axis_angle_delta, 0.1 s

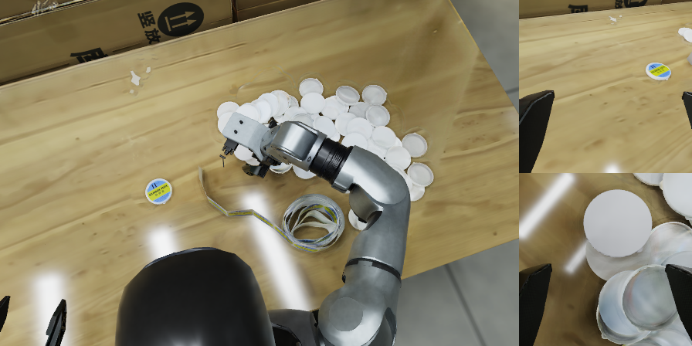R 347 -113 53, 35 20 -92, 70 -71 11, 71. L 152 286 164, 91 -33 -24, -33 -94 4, 82. Camera 65 -40 763, 32 -9 -94, -26 -97 0

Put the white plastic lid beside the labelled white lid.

right position: 1.3 0.2 0.1; rotation: 0.14 -0.96 0.23 2.2; gripper: 7.0
